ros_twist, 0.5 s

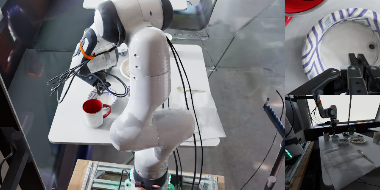R 426 285 76, -1 0 -100, 52 86 0, 7. Camera -565 -30 1063, 71 8 -70, 13 -99 1

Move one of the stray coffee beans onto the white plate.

twist: {linear: {x: 0.043, y: -0.016, z: 0.005}, angular: {x: 0.00, y: -0.01, z: 0.16}}
gripper: {position: 0.000}
